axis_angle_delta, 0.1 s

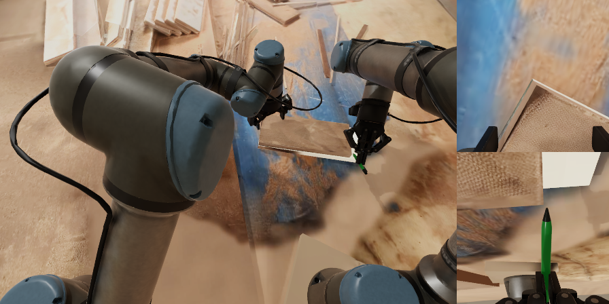R 358 -437 74, -77 18 -61, -25 -97 3, 7. L 545 -198 10, 5 -19 -98, 32 -93 20, 88. Camera -3 -1 743, 51 -6 -86, -4 -100 4

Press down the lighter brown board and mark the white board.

right position: 4.4 2.0 0.6; rotation: -0.26 -0.71 -0.66 19.0; gripper: 0.0
left position: 0.3 1.1 4.1; rotation: -0.38 -0.89 0.25 0.1
